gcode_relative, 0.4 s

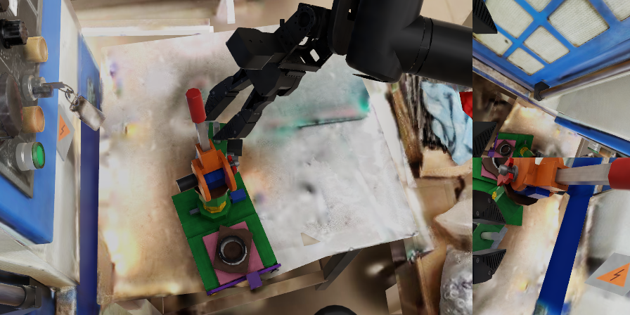R 475 -228 167, 20 62 -76, 95 -32 -1, 34. L 265 234 528, 54 -9 -84, -16 -99 0, 108. Camera 169 35 1039, 26 -26 -93, -71 -71 0

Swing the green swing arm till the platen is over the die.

T1 G91 G1 X0.2 Y1.4 Z-2.3 A0.0 B0.0 C0.0 S32.9
T2 G91 G1 X0.0 Y0.0 Z0.0 A0.0 B0.0 C0.0 S107.8
